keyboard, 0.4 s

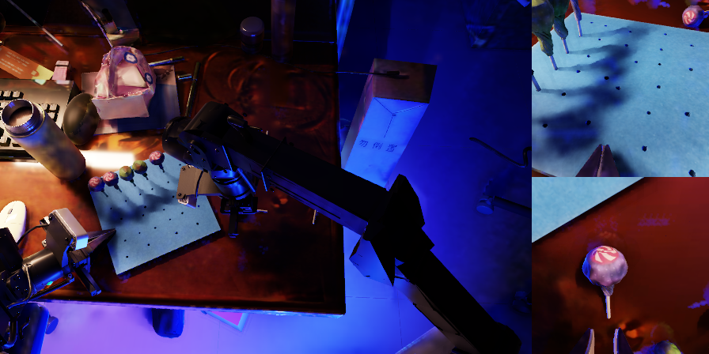R -33 714 278, 16 99 3, 8 -4 100, 14. L -281 750 228, 69 38 61, 66 0 -75, 0. Camera 766, 0 91 41, 100 0 0

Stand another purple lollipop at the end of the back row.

R> a3 f32 w2 k2 l3 L> a1
